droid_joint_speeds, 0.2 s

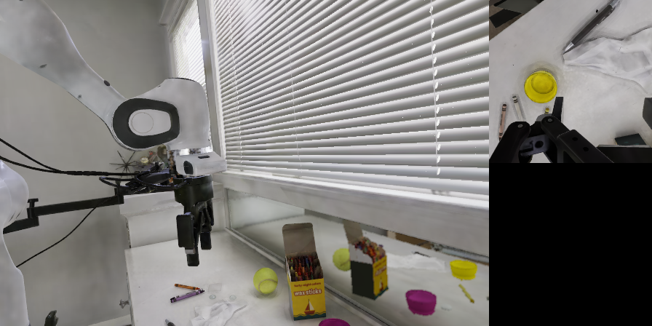R joints 2 -29 18 -163 15 135 35, 325 114 175, 0 4 -100, 44 90 3, 79. Camera 259 -530 391, 26 96 -6, 96 -27 -9

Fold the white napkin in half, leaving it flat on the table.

[0.03, 0.31, 0.05, -0.17, 0.13, 0.49, 0.04, 0.10]
